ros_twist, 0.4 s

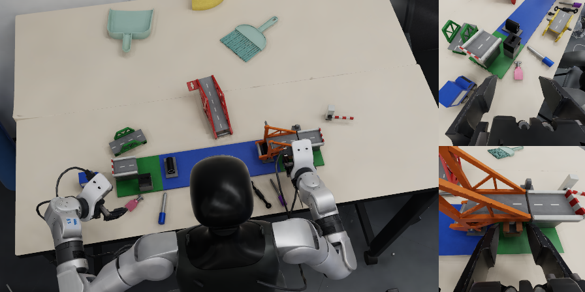R 315 -214 39, 86 7 -50, 8 -100 0, 39. L 212 249 72, 40 -64 -66, -83 -56 4, 68. Camera -355 48 1332, 48 -5 -87, -10 -100 0

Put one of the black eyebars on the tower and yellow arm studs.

right_twist: {linear: {x: -0.072, y: -0.004, z: 0.042}, angular: {x: 0.01, y: 0.00, z: 0.00}}
right_gripper: {position: 0.038}
left_twist: {linear: {x: -0.056, y: -0.193, z: 0.013}, angular: {x: -0.11, y: -0.09, z: -0.27}}
left_gripper: {position: 0.068}
